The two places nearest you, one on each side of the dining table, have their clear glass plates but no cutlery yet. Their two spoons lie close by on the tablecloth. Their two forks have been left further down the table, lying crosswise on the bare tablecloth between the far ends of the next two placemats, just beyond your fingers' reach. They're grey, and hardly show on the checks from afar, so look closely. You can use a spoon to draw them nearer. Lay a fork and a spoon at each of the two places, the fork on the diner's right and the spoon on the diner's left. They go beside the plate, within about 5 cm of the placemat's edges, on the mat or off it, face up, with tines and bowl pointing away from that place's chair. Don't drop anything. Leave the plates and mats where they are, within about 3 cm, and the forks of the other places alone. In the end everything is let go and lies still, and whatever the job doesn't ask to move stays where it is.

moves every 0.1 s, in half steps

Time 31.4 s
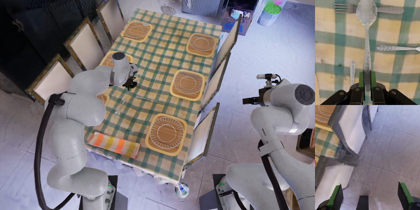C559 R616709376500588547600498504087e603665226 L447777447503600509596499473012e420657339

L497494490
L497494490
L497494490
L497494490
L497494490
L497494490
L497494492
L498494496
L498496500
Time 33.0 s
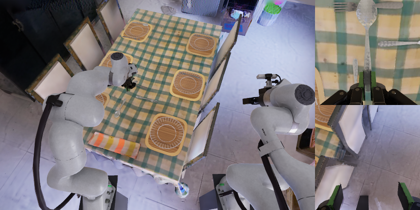C559 R616709376500588547600498504087e603665226 L444776446504600509594500465012e419655338

L453494525500550500490
L447492531500552498490
L444492535500552498490
L440492538498552500490
L435496542498552500490
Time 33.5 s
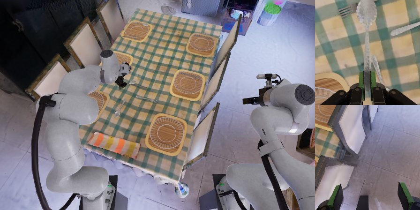C559 R616709376500588547600498504087e603665226 L432774449506599508577500436012e413656339

L433500547496554500490
L430506553496554500490
L428512557496554498490
L425516561498554498490
L423520561498554498490
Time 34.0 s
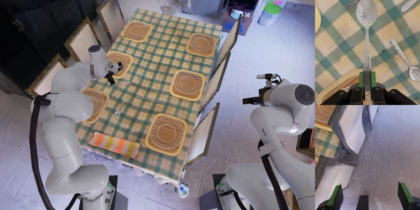C559 R616709376500588547600498504087e603665226 L417772454508600505550500413012e406658342

L421520560498552500490
L447518551498536500490
L445520551498538500490
L438520552498542502490
L426522555498550502490
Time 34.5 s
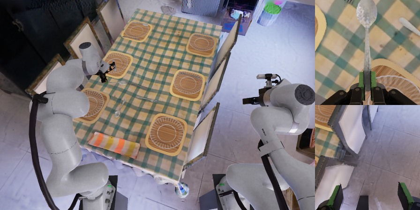C559 R616709376500588547600498504087e603665226 L405773460511599503524500403012e400664346

L414524558498552504490
L412530557498554504490
L414532558498554504490
L420536556498554504490
L424538555498554504490
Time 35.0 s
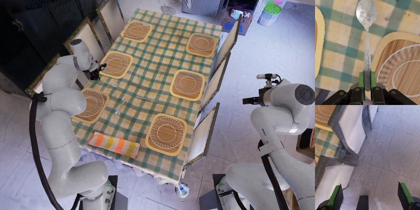C559 R616709376500588547600498504087e603665226 L390775466511599499490500401012e394673352

L430540551498552504490
L435542548498552504490
L437560544500540504490
L437578542500526502490
L444584537498516502490
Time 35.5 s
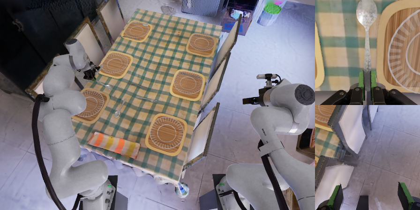C559 R616709376500588547600498504087e603665226 L379782471510599497464501407012e389685358

L453590531498508504490
L461588528498504504490
L470580523
L474570521
L476554516499502506490
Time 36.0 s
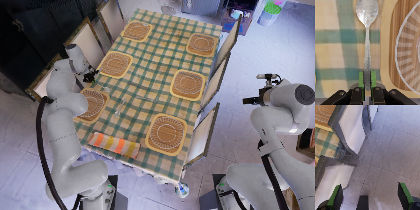C559 R616709376500588547600498504087e603665226 L375794474512599497462501407012e387696362

L478552514497502506490
L481550512497502508490
L481550510497502508490
L483546510499502508490
L485544509499502508490
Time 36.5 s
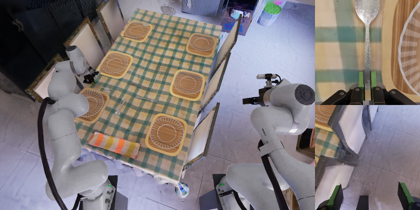C559 R616709376500588547600498504087e603665226 L374798474512599496462501407012e387700363

L487542509499502508490
L487542509499502508490
L487544509499502508490
L487544509499502508490
L487544511499502508490
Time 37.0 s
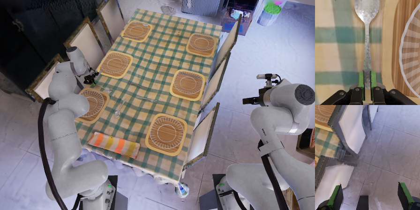C559 R616709376500588547600498504087e603665226 L374800474512599496462501407012e386701363

L487540511499502508490
L487536511499502508490
L487532511499504508490
L487530511499504508490
L487528509499502508490
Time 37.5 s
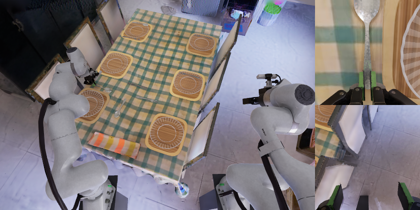C559 R616709376500588547600498504087e603665226 L374801475513599496462501407012e386702363

L487528509499502508490
L489528509499502508490
L489528509499502508490
L489528509499502508490
L489528509499502508490
L489524509499502508490
L491516509
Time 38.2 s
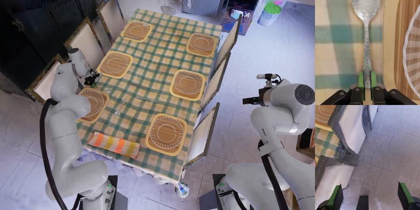C559 R616709376500588547600498504087e603665226 L373804475510599495461500408012e387704364

L493506507
L493496505
L494494503
L494494501
L494494501500498502514
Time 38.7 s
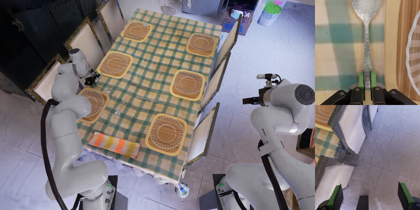C559 R616709376500588547600498504087e603665226 L373805475509599496460500408012e387706364

L494494501500498502514
L494494501500498502514
L496494502500498502507
L496492502
L498492502
L498492502
L498494502
L498494502
L498494502
L498492502
L498462502
